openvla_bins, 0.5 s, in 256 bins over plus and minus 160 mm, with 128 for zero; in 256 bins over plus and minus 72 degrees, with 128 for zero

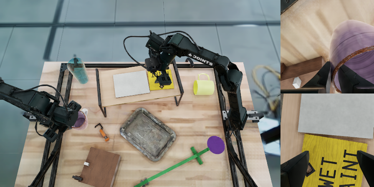R 70 -85 1002, -33 50 80, -26 -86 43, 61. L -309 147 929, 16 49 86, 55 -77 34, 8. Camera 1072, -1 -43 -91

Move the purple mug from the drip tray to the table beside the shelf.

128 128 128 128 128 128 190 138 113 142 129 126 128 0
